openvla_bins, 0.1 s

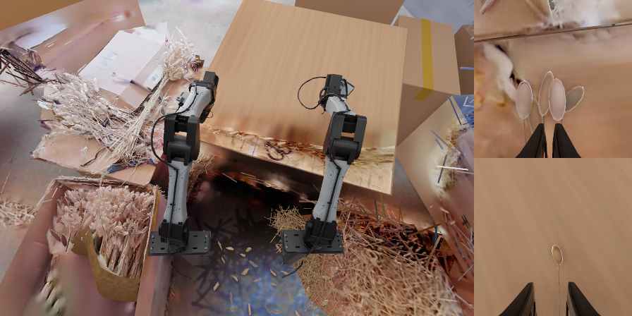R 435 -238 1169, 47 -12 88, 72 63 -30, 24. L -169 -176 1128, -33 22 92, 42 -84 35, 8. Camera 1455, 1 -47 -88

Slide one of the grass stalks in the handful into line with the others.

128 128 128 128 128 128 63 128 129 129 127 128 128 18
